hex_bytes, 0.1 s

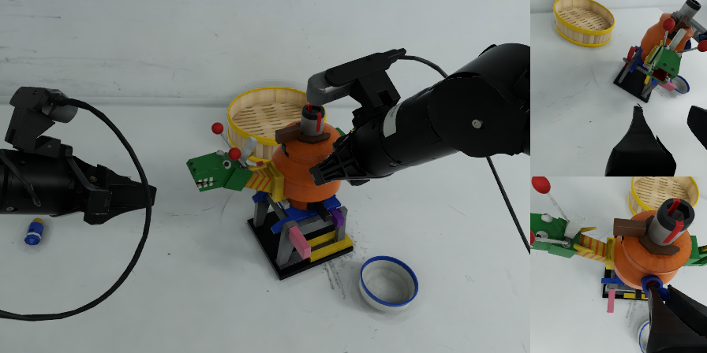R 98 302 356, -27 78 57, 87 -6 49, 13. L -144 297 303, 65 57 50, 74 -31 -60, 50. Camera 515, 1 67 74, 100 -1 0

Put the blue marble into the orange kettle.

7FD7FE805800800800EBF8008008008008008007F1
